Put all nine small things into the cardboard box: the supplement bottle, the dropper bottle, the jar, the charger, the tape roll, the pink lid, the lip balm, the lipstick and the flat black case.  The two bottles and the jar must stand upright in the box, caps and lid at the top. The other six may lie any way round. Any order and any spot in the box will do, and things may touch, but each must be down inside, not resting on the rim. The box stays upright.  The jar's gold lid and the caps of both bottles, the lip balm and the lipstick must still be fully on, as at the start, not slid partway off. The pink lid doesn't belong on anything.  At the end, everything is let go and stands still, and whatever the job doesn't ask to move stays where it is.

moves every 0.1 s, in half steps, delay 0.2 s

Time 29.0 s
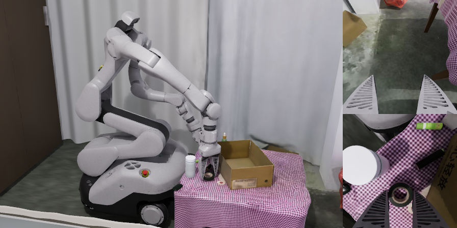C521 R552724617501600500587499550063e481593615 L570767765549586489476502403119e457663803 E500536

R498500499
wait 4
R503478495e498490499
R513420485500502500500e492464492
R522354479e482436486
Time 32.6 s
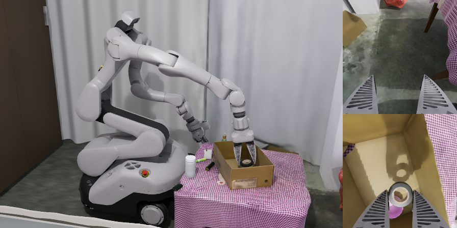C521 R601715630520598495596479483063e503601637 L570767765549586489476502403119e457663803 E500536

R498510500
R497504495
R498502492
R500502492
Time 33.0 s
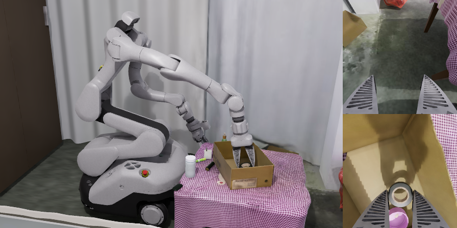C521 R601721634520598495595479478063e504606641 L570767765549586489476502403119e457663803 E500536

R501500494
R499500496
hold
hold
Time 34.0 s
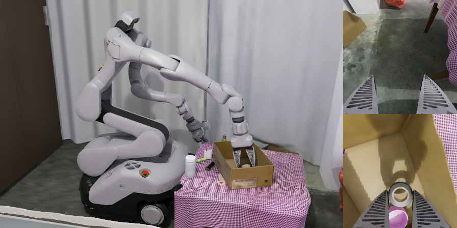C521 R601721632521598494595479478063e504606641 L570767765549586489476502403119e457663803 E500536

R500510508
R500508508
R500508508
R500506508500500502515
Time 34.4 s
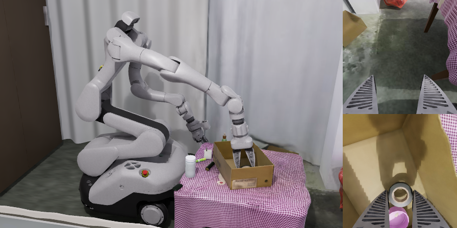C521 R601723631521598494595479478063e504608642 L570767765549586489476502403119e457663803 E500536

R498504509500500502515
R498502511500498500511
R500502508
R502486500
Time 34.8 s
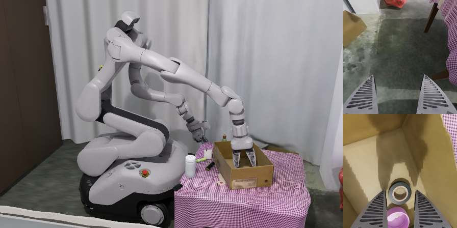C521 R601724632520598493595479478075e504609643 L570767765549586489476502403119e457663803 E500536

R500474498
R498474499
R501484498
R502494500
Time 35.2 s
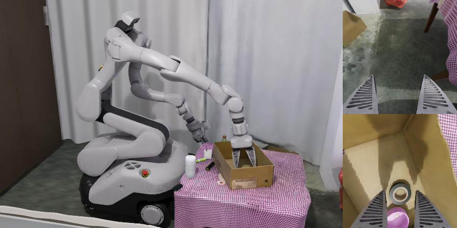C521 R601722633520598494595479479076e504607642 L570767765549586489476502403119e457663803 E500536

hold
hold
R496484491500502502500e498488492
R486444468501506504500e492454467
R469400448503512503500e480412439
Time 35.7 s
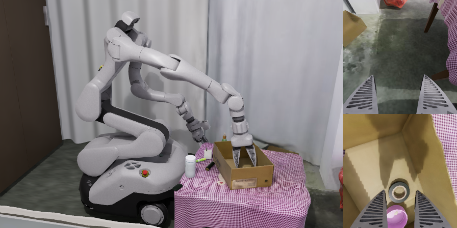C521 R601720632520598493595479479076e504605641 L570767765549586489476502403119e457663803 E500536

R453370439503516503500e463386422
R439362449505518505500e450384425
R438382471509516504500e447404440
R456422488508510500500e458438461
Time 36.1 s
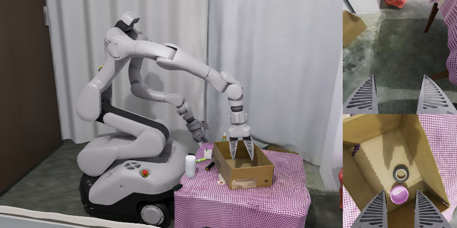C521 R594705623516598492595482473076e501591631 L570767765549586489476502403119e457663803 E500536

R481464498e479472482
R495488503
R497498505
R497502505
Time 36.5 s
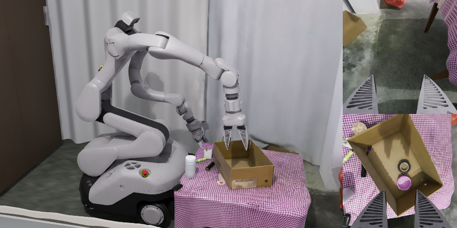C521 R585689619514599495593485465076e493578623 L570767765549586489476502403119e457663803 E500536

R497502505
R499502504
hold
hold
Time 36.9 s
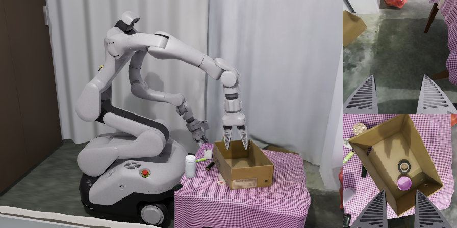C521 R585688619514599495593485465076e492578622 L570767765549586489476502403119e457663803 E500536

hold
R486504483499502502500e493500496
R448516436495508503500e467496475
R393534385493516506500e431494452
R347548361494522508500e399496437
R311562375498524509500e376504436
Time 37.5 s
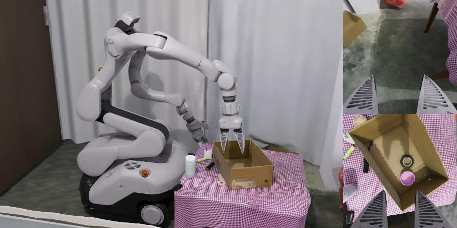C521 R577692612512599493591487462076e488578619 L570767765549586489476502403119e457663803 E500536

R297576420504524509500e365514447
R305582475510522508500e366526461
R332578520513518505500e378532477
R377564545515514501500e403530490
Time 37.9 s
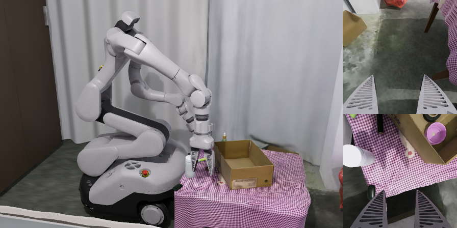C521 R538707591502600492585494447076e465579608 L570767765549586489476502403119e457663803 E500536

R435536540510508498500e440522497
R481510517e475510500
hold
R505496497
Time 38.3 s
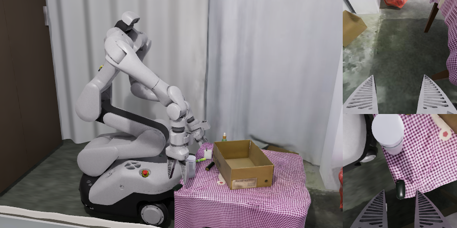C521 R516719597499600500580500440076e448584605 L570767765549586489476502403119e457663803 E500536

R503498497
R503498497
R503498497
hold
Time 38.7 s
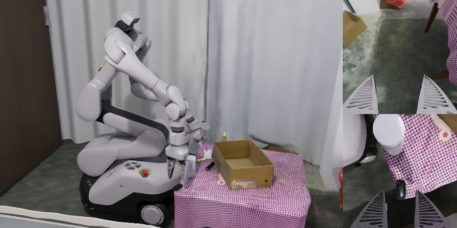C521 R516719597500600500580500440076e447584605 L570767765549586489476502403119e457663803 E500536

hold
R501508498500496500494
R501518498500496500494
R501522498500496502488
R498516500502498501488
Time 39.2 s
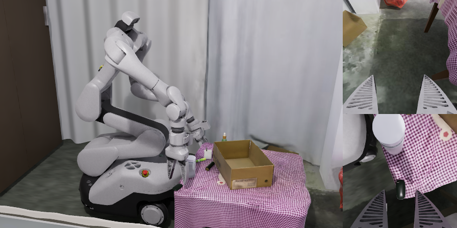C521 R516720597500600499581499441072e448584605 L570767765549586489476502403119e457663803 E500536

R497516505502498501488e502512500
R499516506502500500488
R490520502500500502492
R496514499
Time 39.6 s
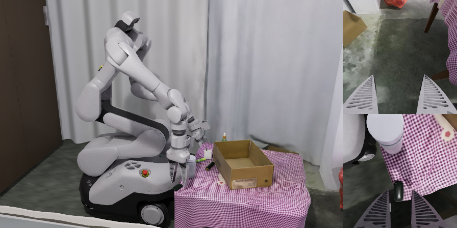C521 R517722596500600499582499442056e450586605 L570767765549586489476502403119e457663803 E500536

R500512502
R501512506
R501512506
R501508506
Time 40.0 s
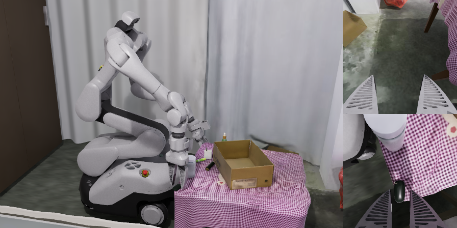C521 R516725596499600499582500443047e451587606 L570767765549586489476502403119e457663803 E500536

R501508506
R501506506
R501504506
R503502505502502500494
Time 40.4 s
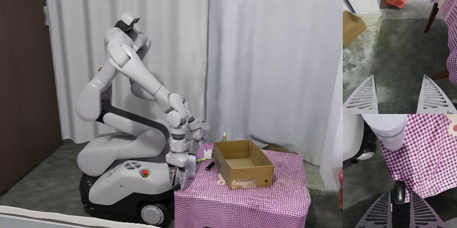C521 R516727596499600499582500443047e451588606 L570767765549586489476502403119e457663803 E500536

R503500505502502500494
R501500506502502500488
R501500506502502500488
R503500503502500500488
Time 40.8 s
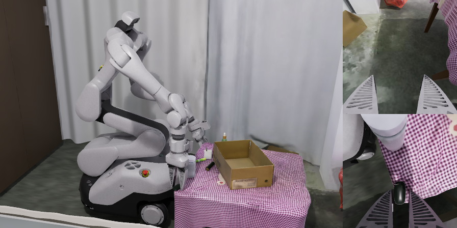C521 R516727596499600499582500442039e452588606 L570767765549586489476502403119e457663803 E500536

R502500501502500500488
R499488502500500500488
R499476502500500500488
R498480499500500500494
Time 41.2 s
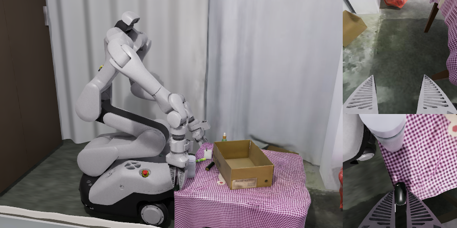C521 R516727596500600500582500442027e451588606 L570767765549586489476502403119e457663803 E500536

R501490496500500500494
R495498495498500500494
R495500495498500500504
R497500495
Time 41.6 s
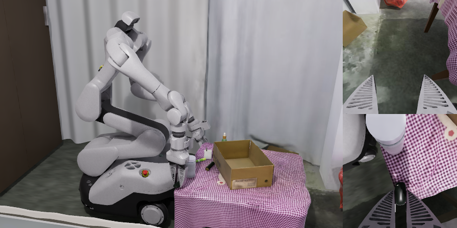C521 R517724597500600501581500442027e450587606 L570767765549586489476502403119e457663803 E500536

R497500495
R497500495
R497500497
hold
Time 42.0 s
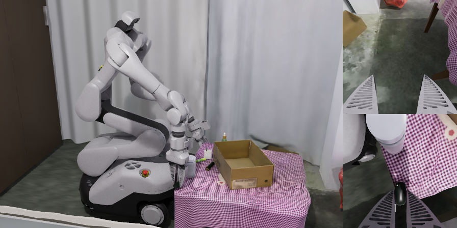C521 R516724597500600500581500442027e450587606 L570767765549586489476502403119e457663803 E500536

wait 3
R516488498500496500500e510496500
R560460492496492499500e540486503
R625422498493484497500e580474508
R664396523493480497500e609466520
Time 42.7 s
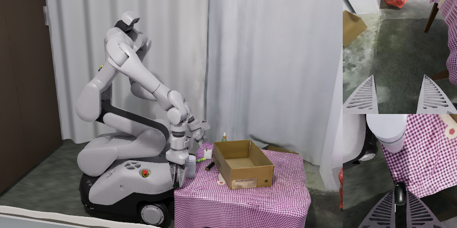C521 R518722596500600499582500443027e452586606 L570767765549586489476502403119e457663803 E500536

R677386563496476499500e625466532
R673386605500474500500e626470546
R648400632504476499500e613476554
R608424629506480501500e588484551
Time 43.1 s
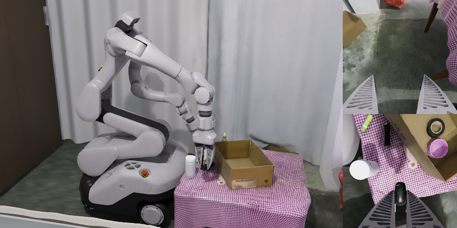C521 R551700603503600496589496456027e471580610 L570767765549586489476502403119e457663803 E500536

R561456593506488501500e556492536
R523488544504496501500e524498517
R504500518
R498500511
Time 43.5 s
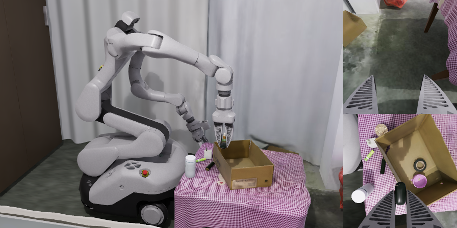C521 R570686623504600498594496466027e487576618 L570767765549586489476502403119e457663803 E500536

R498500511
R498500511
R498500511
R499500506
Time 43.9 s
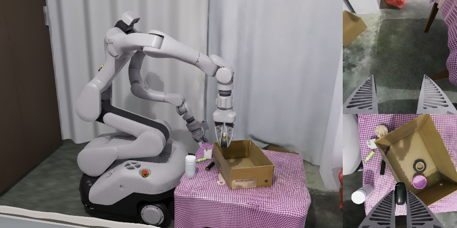C521 R571686624503600499594496466027e488576619 L570767765549586489476502403119e457663803 E500536

R501500504
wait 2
R511506504498496500500e508506506
R535528508495488497500e524526517
R561558515493476496500e540552532
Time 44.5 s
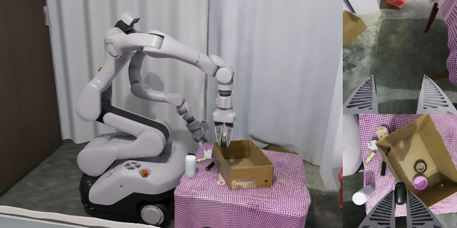C521 R571686625503600499594497466027e489578619 L570767765549586489476502403119e457663803 E500536

R572588528493468496500e552578547
R565614549493464497500e553598560
R546632565496466499500e542608566
R521634571500468502500e530606567
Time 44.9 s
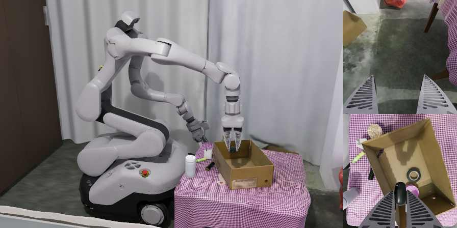C521 R582695628507600497598493480027e495585625 L570767765549586489476502403119e457663803 E500536

R498616564501474504500e516590558
R491578541501484504500e507558537
R491538516500494502500e502526518
R500510500
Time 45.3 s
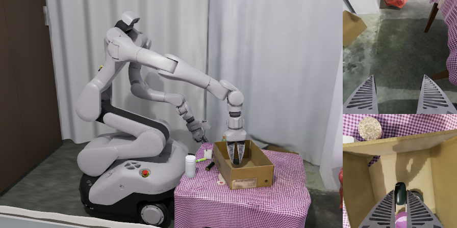C521 R589718642508600498600492501027e502605637 L570767765549586489476502403119e457663803 E500536

R503500495
R503500493
R504500493
R504500491
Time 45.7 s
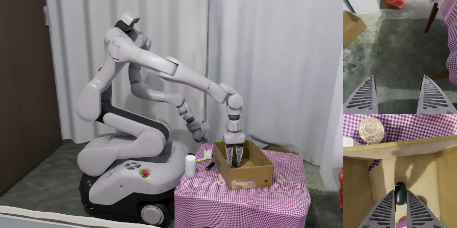C521 R588722645506600500600494503027e502608639 L570767765549586489476502403119e457663803 E500536

R503500493
hold
hold
hold
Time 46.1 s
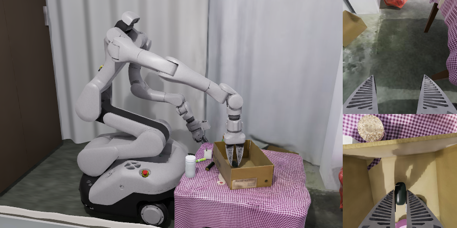C521 R588722644507600499600493504027e502608639 L570767765549586489476502403119e457663803 E500536

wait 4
R500504500
R500508500
R500512500
R500512502
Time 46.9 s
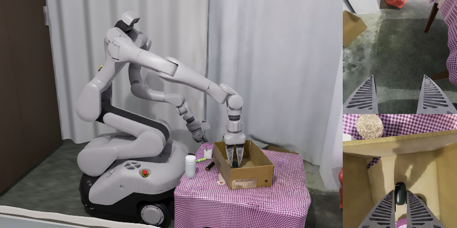C521 R589723643507600498600493503027e502609639 L570767765549586489476502403119e457663803 E500536

R499510502
R499508504
R499506502
R500504502498500500515
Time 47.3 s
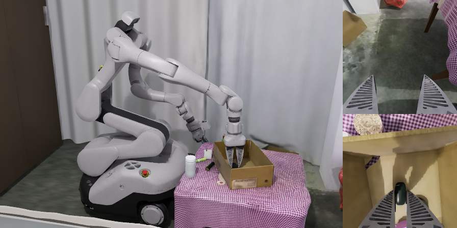C521 R589725643507600498600493503027e502610640 L570767765549586489476502403119e457663803 E500536

R500502502498500500515
R499500502500500500511
hold
R499488496
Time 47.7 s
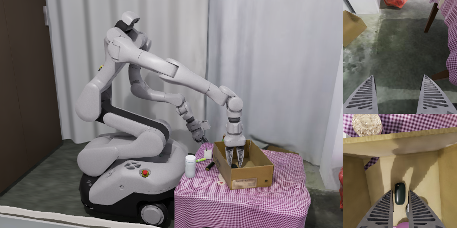C521 R589726644507600498600493504039e502611641 L570767765549586489476502403119e457663803 E500536

R499474496
R500472498
R497484497
R495494497
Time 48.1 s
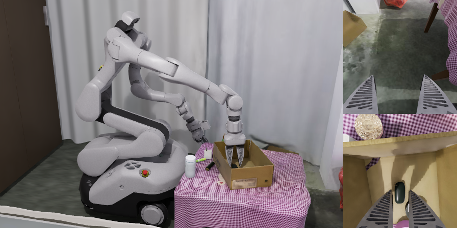C521 R589723644508600498600493504040e502609640 L570767765549586489476502403119e457663803 E500536

R495498497
R495498497
R495500497
R495500497
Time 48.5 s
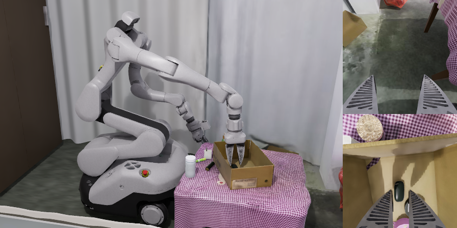C521 R589722644508600498600492504040e502608639 L570767765549586489476502403119e457663803 E500536

hold
hold
hold
hold
hold
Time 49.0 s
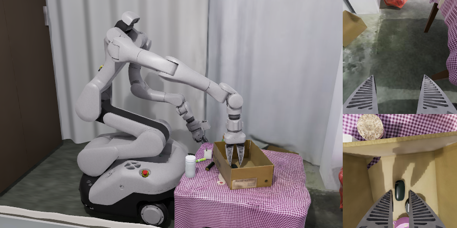C521 R589722643507600498600493504040e502607638 L570767765549586489476502403119e457663803 E500536

R503492503e501492498
R512468506501508496500e501472487
R523438509504516493500e500446473
R519414502506522490500e496424464
R505398495504528491500e486406456
R477396489505534495500e477394452
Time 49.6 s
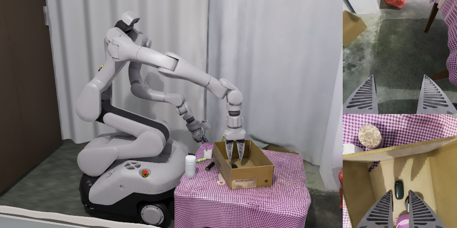C521 R589715645509600500600491495040e502600635 L570767765549586489476502403119e457663803 E500536

R448400481504538501500e467392454
R423410479501538506500e460398460
R405424481500536508500e455408463
R402438484498530509500e454422470
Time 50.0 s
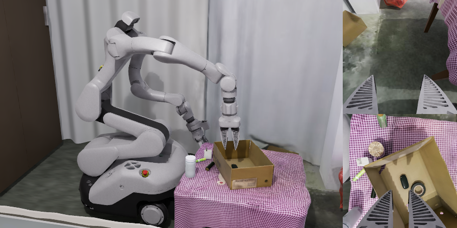C521 R579698643508600501595493470040e497582626 L570767765549586489476502403119e457663803 E500536

R417452487498522509500e460442478
R449468493499512504500e474466487
R485484497e488486494
R500494498
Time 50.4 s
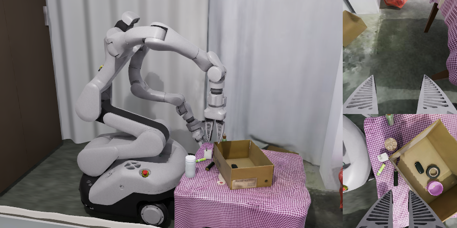C521 R560688640500600500588500453040e489568621 L570767765549586489476502403119e457663803 E500536

hold
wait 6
R496540501e506522499
R481616506e512560497
R468636514e510572498
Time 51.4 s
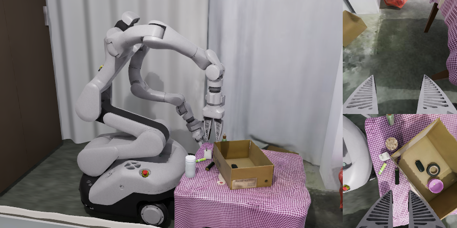C521 R559688640501600499587499452040e488568620 L570767765549586489476502403119e457663803 E500536

R475580514e506544499
R494524508
R506502507
R506500507
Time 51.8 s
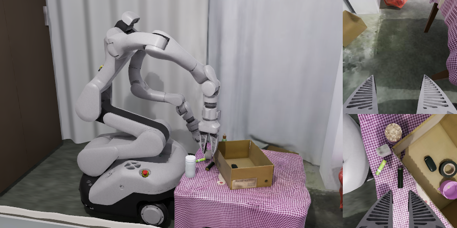C521 R555706640500600499587500451040e489576620 L570767765549586489476502403119e457663803 E500536

R506498507
R505498505
R503500503
hold
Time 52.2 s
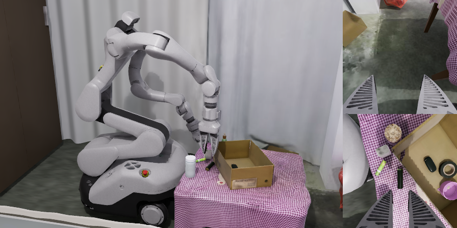C521 R555706640500600499587500451040e489577620 L570767765549586489476502403119e457663803 E500536

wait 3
R500512500500500500494
R500524500500500500494
R498530500500500500494
R499530502
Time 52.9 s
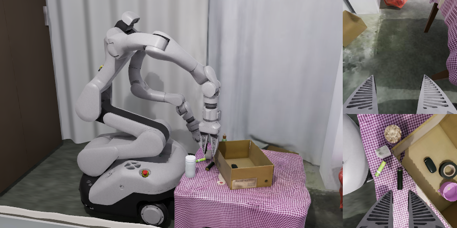C521 R555707641500600500587500451037e490578620 L570767765549586489476502403119e457663803 E500536

R500528502
R500530500
R500530500
R498530500
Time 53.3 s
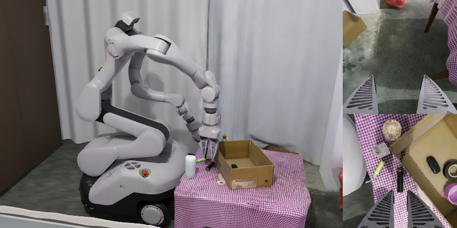C521 R555713641500600500587500451033e491581621 L570767765549586489476502403119e457663803 E500536

R500528502
R500526500
R500518500
R500516500
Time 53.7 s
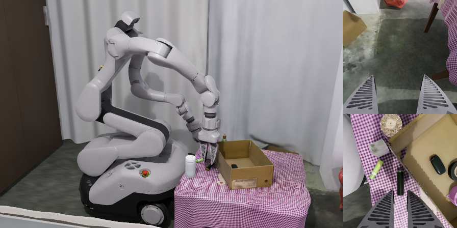C521 R555718641500600500587500451033e491584621 L570767765549586489476502403119e457663803 E500536

R502518500
R502518500
R502516500
R504512499
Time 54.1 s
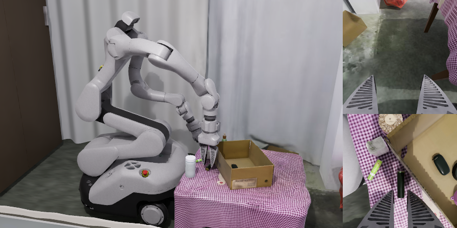C521 R555722641500600500587500451033e492587622 L570767765549586489476502403119e457663803 E500536

R502512500
R502512500
R501510498
R503508497
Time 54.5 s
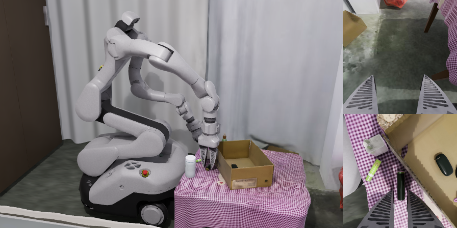C521 R555725641500600500587500451033e492589622 L570767765549586489476502403119e457663803 E500536

R504506499
R504504499
R503502497
R503502497500498500494
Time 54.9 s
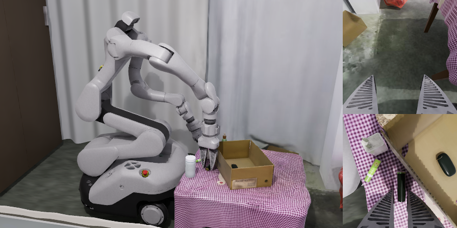C521 R555726641500600500587500451033e493590623 L570767765549586489476502403119e457663803 E500536

R503500497500498500494
R501500498498498500488
R501500498498500500488
R499500496500500500488
